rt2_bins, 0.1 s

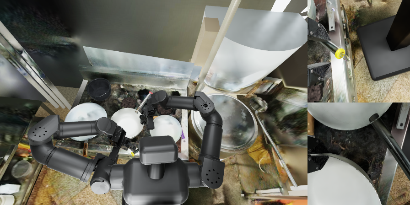R 399 81 151, -1 23 -97, -9 97 23, 4. L 194 153 175, -7 -23 -97, 26 94 -24, 45. Camera -87 27 1232, 52 -3 -85, -1 -100 3

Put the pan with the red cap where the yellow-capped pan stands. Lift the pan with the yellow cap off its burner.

0 129 132 119 128 129 131 255 128 128 128 128 128 128 146
